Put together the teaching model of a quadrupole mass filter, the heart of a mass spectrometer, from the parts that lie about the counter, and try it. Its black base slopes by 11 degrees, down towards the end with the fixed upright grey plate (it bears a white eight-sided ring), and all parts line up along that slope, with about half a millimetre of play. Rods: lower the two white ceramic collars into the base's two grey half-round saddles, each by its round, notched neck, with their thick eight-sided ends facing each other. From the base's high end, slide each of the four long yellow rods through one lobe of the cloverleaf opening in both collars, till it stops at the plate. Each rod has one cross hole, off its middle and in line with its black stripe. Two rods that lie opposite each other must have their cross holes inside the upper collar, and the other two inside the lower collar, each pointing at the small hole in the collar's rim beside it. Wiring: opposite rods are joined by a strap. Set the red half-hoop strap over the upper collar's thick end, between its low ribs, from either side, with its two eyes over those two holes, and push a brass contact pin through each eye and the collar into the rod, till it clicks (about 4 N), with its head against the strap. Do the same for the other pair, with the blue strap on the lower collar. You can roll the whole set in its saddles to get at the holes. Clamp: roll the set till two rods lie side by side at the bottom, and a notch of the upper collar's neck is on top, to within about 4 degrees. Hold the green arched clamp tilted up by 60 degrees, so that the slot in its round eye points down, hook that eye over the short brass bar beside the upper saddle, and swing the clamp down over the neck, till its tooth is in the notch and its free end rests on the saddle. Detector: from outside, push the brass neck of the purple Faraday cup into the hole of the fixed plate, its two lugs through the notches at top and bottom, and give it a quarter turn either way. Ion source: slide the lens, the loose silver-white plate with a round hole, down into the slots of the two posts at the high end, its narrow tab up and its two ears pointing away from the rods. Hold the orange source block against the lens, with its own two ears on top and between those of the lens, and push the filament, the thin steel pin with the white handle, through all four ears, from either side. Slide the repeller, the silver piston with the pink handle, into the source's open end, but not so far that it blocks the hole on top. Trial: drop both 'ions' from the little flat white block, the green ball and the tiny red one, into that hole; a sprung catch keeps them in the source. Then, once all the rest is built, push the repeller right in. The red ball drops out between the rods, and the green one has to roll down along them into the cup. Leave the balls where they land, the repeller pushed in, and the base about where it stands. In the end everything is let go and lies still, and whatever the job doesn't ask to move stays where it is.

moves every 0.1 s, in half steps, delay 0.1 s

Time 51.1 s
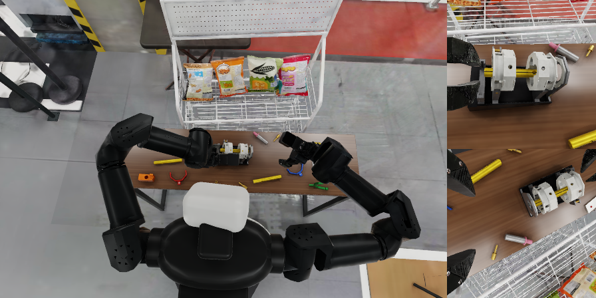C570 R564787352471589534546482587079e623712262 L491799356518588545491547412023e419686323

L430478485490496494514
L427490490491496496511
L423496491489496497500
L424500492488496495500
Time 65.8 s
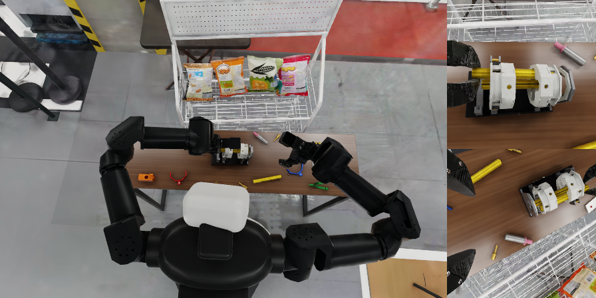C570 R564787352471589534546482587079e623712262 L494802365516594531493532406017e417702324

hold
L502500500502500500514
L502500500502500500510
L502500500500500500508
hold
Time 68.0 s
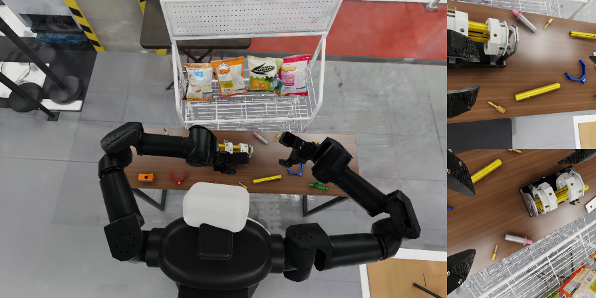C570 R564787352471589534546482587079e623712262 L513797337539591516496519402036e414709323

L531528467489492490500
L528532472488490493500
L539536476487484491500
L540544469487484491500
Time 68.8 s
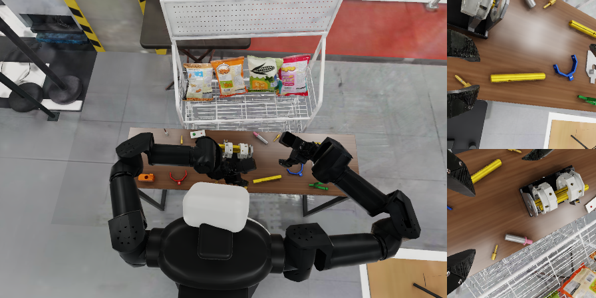C570 R564787352471589534546482587079e623712262 L526810327547588510514504401036e419726320

L513522495495496497500e508526492
L509518494
L509514496498496499500
L509512496
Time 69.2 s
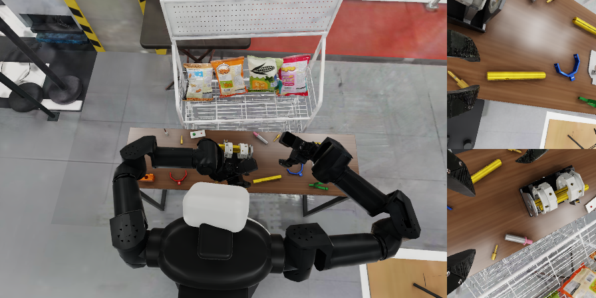C570 R564787352471589534546482587079e623712262 L529814326548587509517501401036e420730319

L508512498498496499500
L510512498
L506512499
L503506497
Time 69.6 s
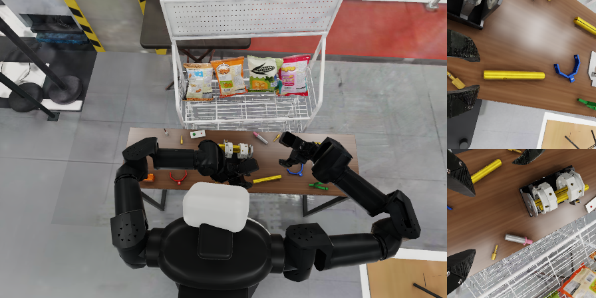C570 R564787352471589534546482587079e623712262 L531816326549587509519500402036e421732318

L500504498
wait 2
L508518498498500500500
L514530498
L512532497
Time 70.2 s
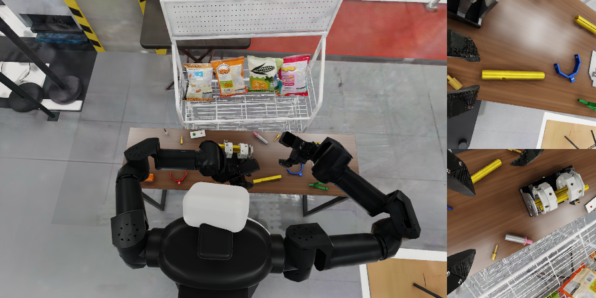C570 R564787352471589534546482587079e623712262 L532818326549587509519500402036e423733318

L510526498
L510520499
L510518499
L508514500
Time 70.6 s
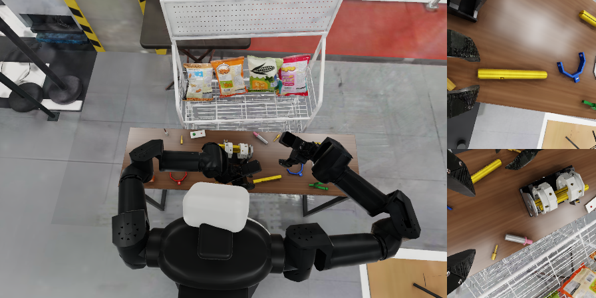C570 R564787352471589534546482587079e623712262 L534823327549587509519499402036e426735318

L504512499
L504510499
L506512499
L506514499
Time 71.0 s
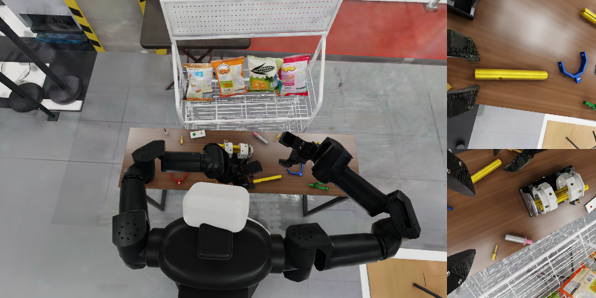C570 R564787352471589534546482587079e623712262 L535825327549587509519499402036e427736317

L504510499e502514493
L501504498498500500464e499512494
L503498497498498499464
L502498500500500498473
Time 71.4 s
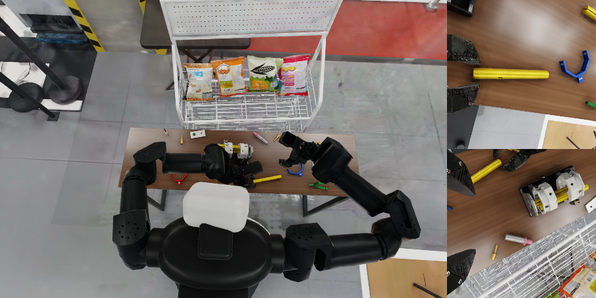C570 R564787352471589534546482587079e623712262 L536826327549587508519499402022e428738316

L500500500500500500485
L498500500500500500485
L498500500500500500485
hold
L498500500
L498500500
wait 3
L494476493502500501490
L491452488504500501490
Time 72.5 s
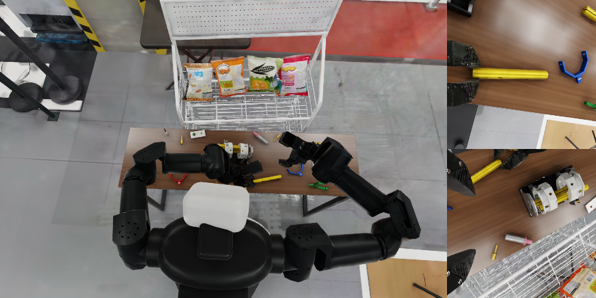C570 R564787352471589534546482587079e623712262 L535826326548587508519499402017e427738316

L467430484513504501490
L436426485517506504490
L428444492517506504490
L435456504517506504490e439486489
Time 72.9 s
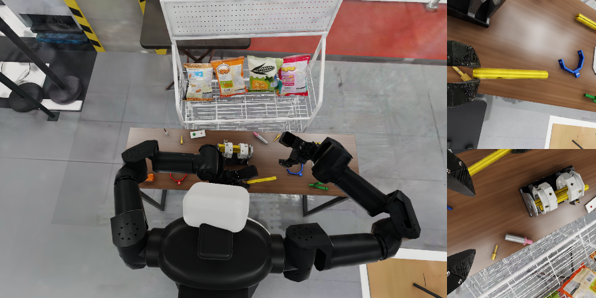C570 R564787352471589534546482587079e623712262 L526814323546587515516508402017e419734317

L436466506517506504490e443490486
L466476503510502499490
L460482504511502501490
L445478512516504504490
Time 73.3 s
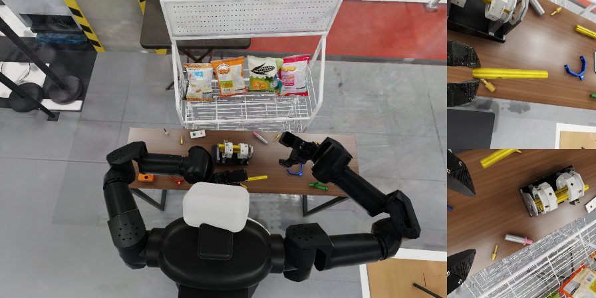C570 R564787352471589534546482587079e623712262 L515809324545587522513518403017e409731314

L432474515518506506490
L459482508511504503490
L459484508513504503490
L444482514518506506490
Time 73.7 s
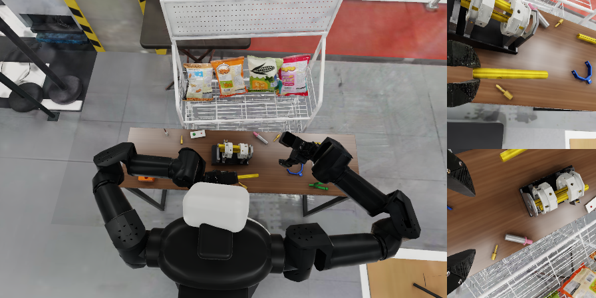C570 R564787352471589534546482587079e623712262 L504805326543585529509528405017e400727312

L428482516520506507490
L459488510511502503490e463494476
L457490509511502503490e463494474
L448484515517506504490
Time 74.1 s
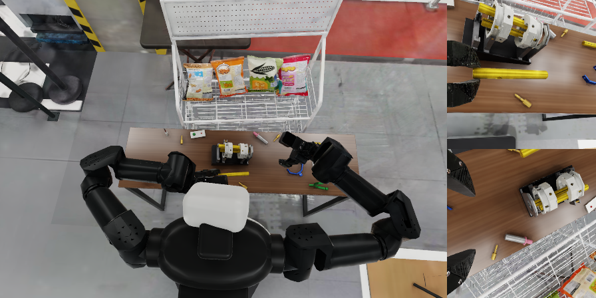C570 R564787352471589534546482587079e623712262 L494802329541583538505539408017e391723307

L430484518520506505490
L457490511511504503490
L455492511510502506490
L446488522516506506490
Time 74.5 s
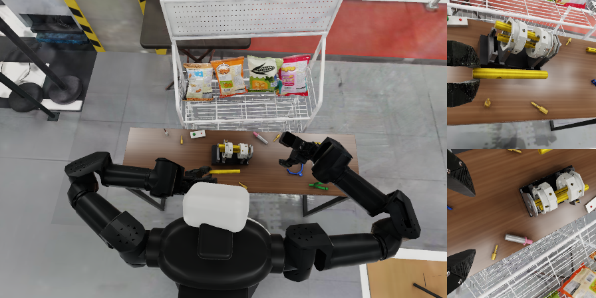C570 R564787352471589534546482587079e623712262 L483800332540580545500549413017e382719300

L430488526520506505490
L453494512511502503490
L454498514509502504490
L449492527516506504490
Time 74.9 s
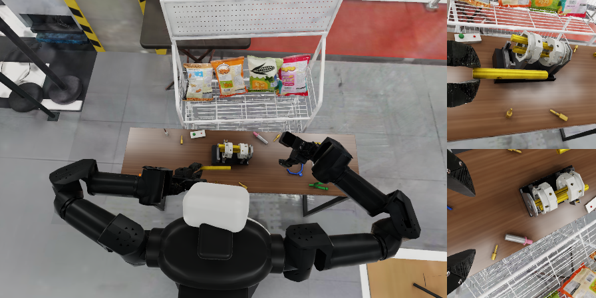C570 R564787352471589534546482587079e623712262 L473798337539576552496558419017e374714292

L428494535517502508490
L455498518507500504490
L466502529509502502490e483498465
L467502548513504503490
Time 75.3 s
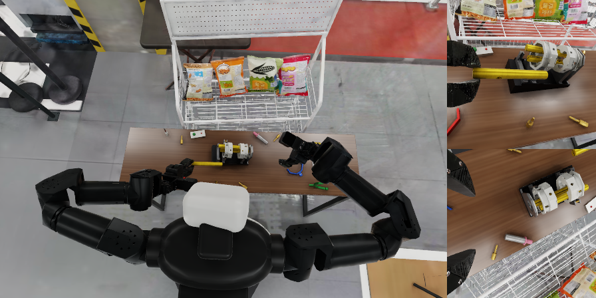C570 R564787352471589534546482587079e623712262 L464796342539571558492566425017e368710283

L453512549512500507490
L470508535507500504490
L496508526507502502490
L514508523507502502490
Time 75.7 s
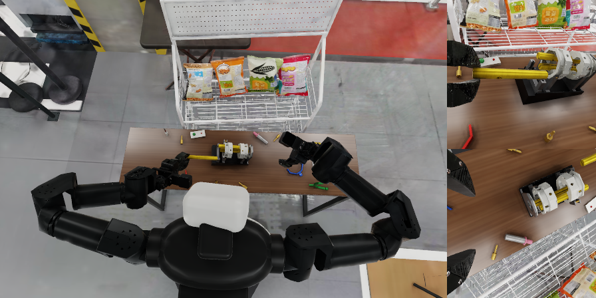C570 R564787352471589534546482587079e623712262 L458797350538568563489571430017e367710279

L521510517
L518506516504502501490
L514504515
L513506511
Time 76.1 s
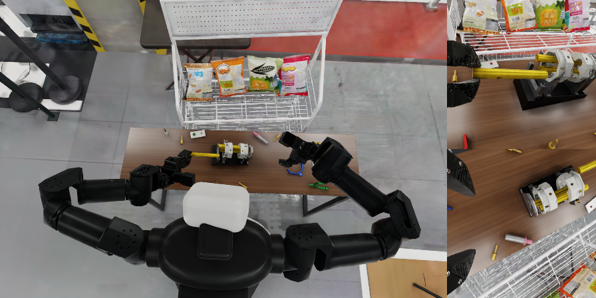C570 R564787352471589534546482587079e623712262 L461799353538566564487573433017e369711284

L513504511
L511502512504500501490
L511502512
L510504508
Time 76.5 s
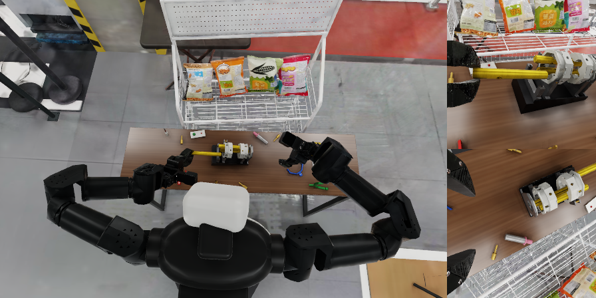C570 R564787352471589534546482587079e623712262 L463799355538566565487574434017e371713287

L506500507
L503500503
hold
hold
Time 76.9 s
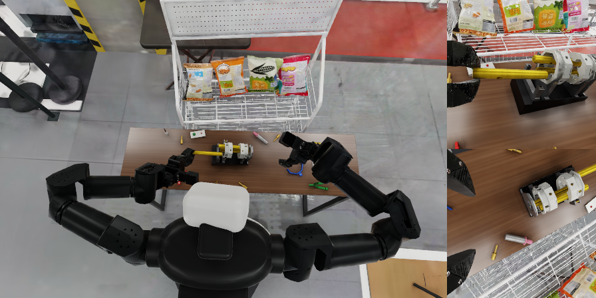C570 R564787352471589534546482587079e623712262 L464800356538565566487574434017e372713289

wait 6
L504500501
L509500504
L513500503
L513500503
L515502500
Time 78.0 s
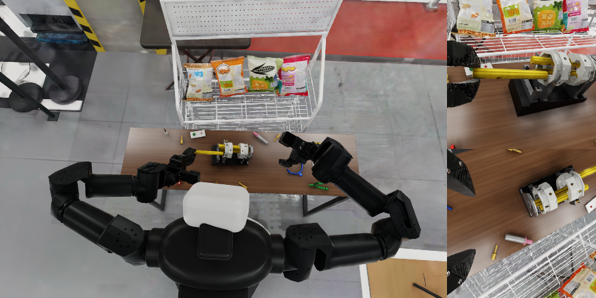C570 R564787352471589534546482587079e623712262 L465800357538565566487574434017e373714290

L513502501
L514502498
L513502501
L512502499
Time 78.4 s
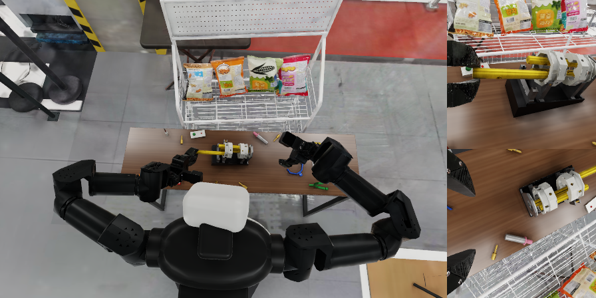C570 R564787352471589534546482587079e623712262 L468800357538565566487574434017e375715293

L508500500
L506500500
L506500500
L506502500
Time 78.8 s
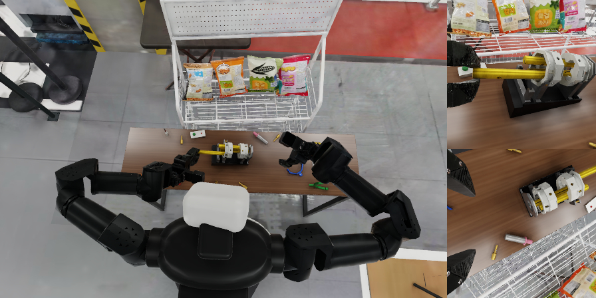C570 R564787352471589534546482587079e623712262 L470800357538565566487574434017e376716294

L506502499
L510504499
L514504498
L514500497
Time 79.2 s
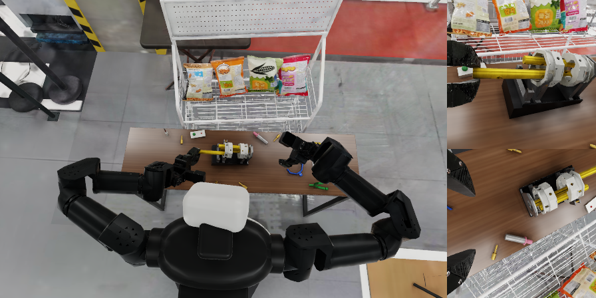C570 R564787352471589534546482587079e623712262 L470801357537565566487574434017e377717295

L500500500500500500490
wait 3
L503498497
L503498495500500502490
L504498493
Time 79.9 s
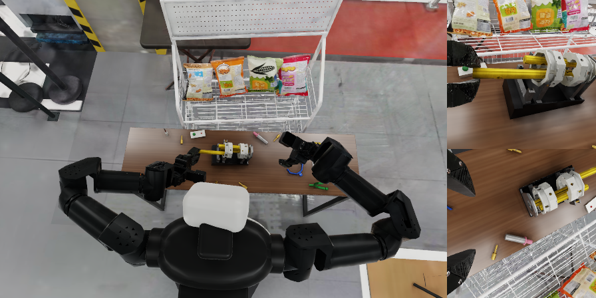C570 R564787352471589534546482587079e623712262 L470801358536565567487574434017e378717296

L508498492500498502490
L509498494
L511498495
L514500497
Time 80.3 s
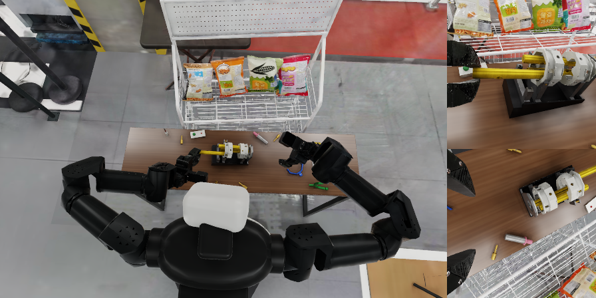C570 R564787352471589534546482587079e623712262 L471801357534566567486574434017e379718297

L516502498
L516502498
L515502500
L515502500
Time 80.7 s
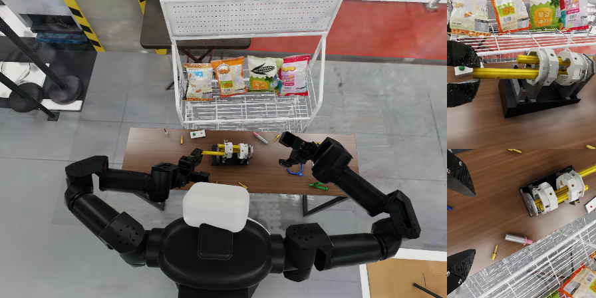C570 R564787352471589534546482587079e623712262 L473801356534566567486574434017e381720299

L515502500
L513502501
L513502501
L513502501
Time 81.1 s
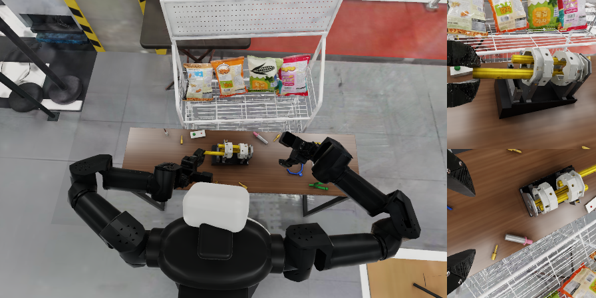C570 R564787352471589534546482587079e623712262 L476802356534566567486574434017e383721301

L515502500
L515504500
L513504501
L512502499
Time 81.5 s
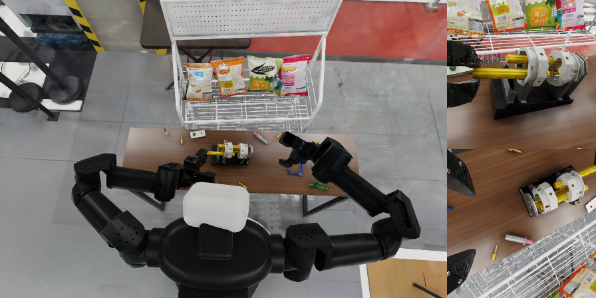C570 R564787352471589534546482587079e623712262 L479802356535566567486574434017e385723302

L512502499
L513504501
L513504501
L513504501
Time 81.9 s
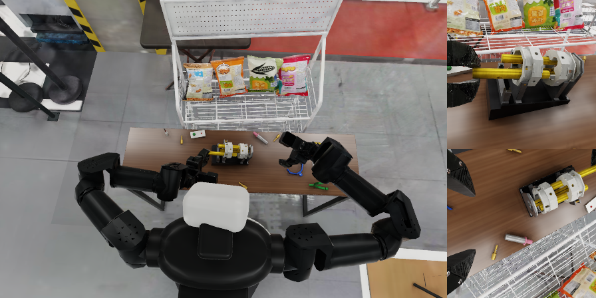C570 R564787352471589534546482587079e623712262 L481803356535566567486574435017e388725304

L512504499
L510502499
L508502500
L506502500
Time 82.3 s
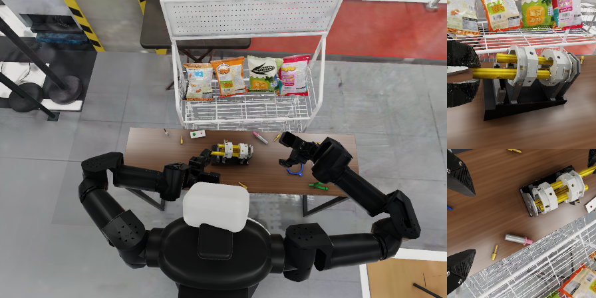C570 R564787352471589534546482587079e623712262 L483803356535566567486574434017e390726305

L506502500
L508502500
L508502500
L512504499
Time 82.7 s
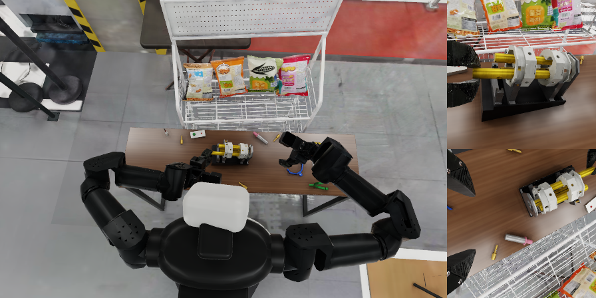C570 R564787352471589534546482587079e623712262 L485803356534566567486574435017e391727305

L514504498
L512504499
L512504499
L513504501
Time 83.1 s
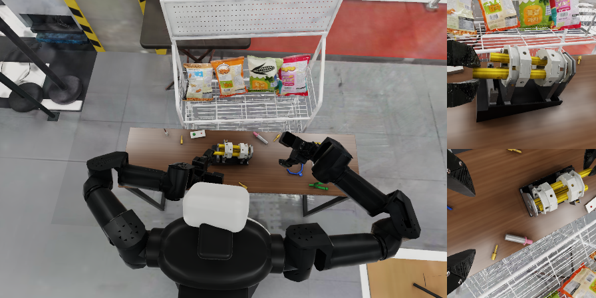C570 R564787352471589534546482587079e623712262 L487804356534565567486574435017e393728306

L515504500e518500514
L513504501e520500514
L500500500
L500500500
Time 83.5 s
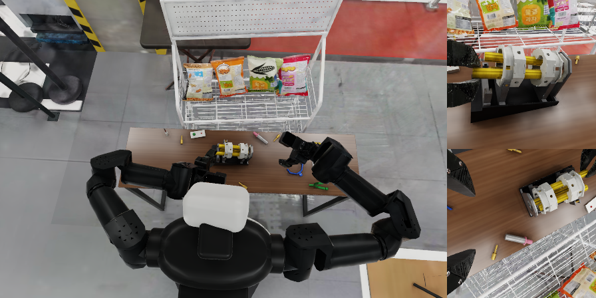C570 R564787352471589534546482587079e623712262 L489804356534566567486574434017e395729308

hold
hold
hold
hold
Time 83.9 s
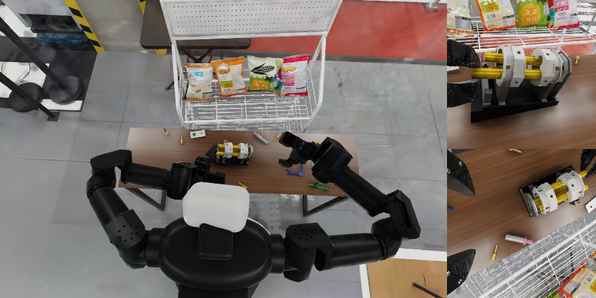C570 R564787352471589534546482587079e623712262 L489804356534566567486574434017e395729308

L502500500496498501490
L504500499490496501490
L506500499488496501490
L506500499488498501490
L506500500488498501490
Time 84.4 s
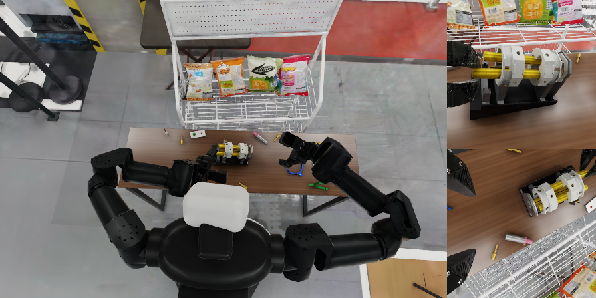C570 R564787352471589534546482587079e623712262 L490804356533570563487570429017e397728309

L504498501488496501490
L502498501494498501490
Le506490509
Le504490507
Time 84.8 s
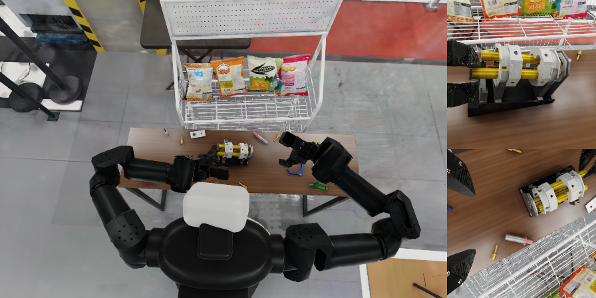C570 R564787352471589534546482587079e623712262 L491804356531574559488565425017e398728311

hold
hold
L500500500500500500514
L500500500500500500510
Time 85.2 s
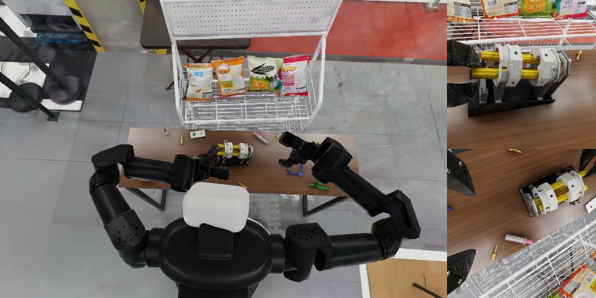C570 R564787352471589534546482587079e623712262 L491804356531574559488565425017e399727311

L500500500500500500508
hold
hold
hold
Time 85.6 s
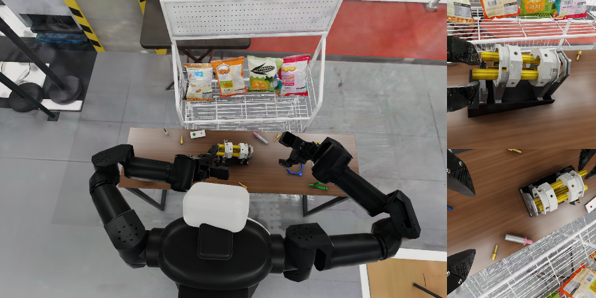C570 R564787352471589534546482587079e623713263 L491804356531574560488565425025e398726311

R508506506497512503460 L491478482
R518512514491526506460 L480456464
R518510514493522506462 L488462470
R518508512493520506480 L476466477497498497500
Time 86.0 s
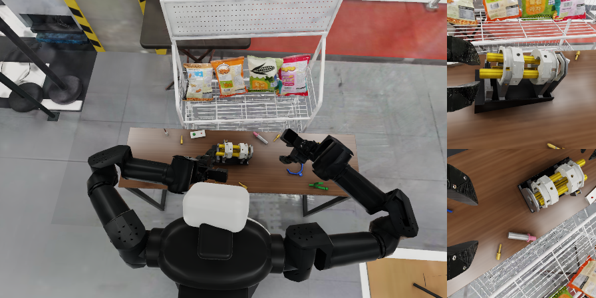C570 R565789354472590534555486582049e622714264 L489799352531574560488565425025e396726310

R517510510491522506493 L454462474495494497500
R518508512491522506500 L453458477497492497500
R516506513492522508500 L446470491497492495500e450454473
R515506511492524508500 L434480500494490493500e437436462
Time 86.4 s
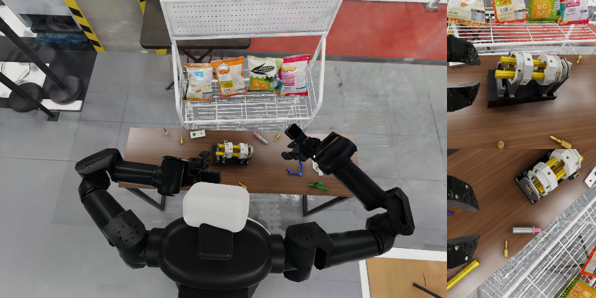C570 R568790355472590533567493574036e621716266 L481792347531575558492563423025e389723305

R517508510491524506500 L413482514496486499500
R512506507495514503500 L448490507498492499500
R510504508495514505500 L452494508497492497500
R512506507493520506500 L438496507493490496500
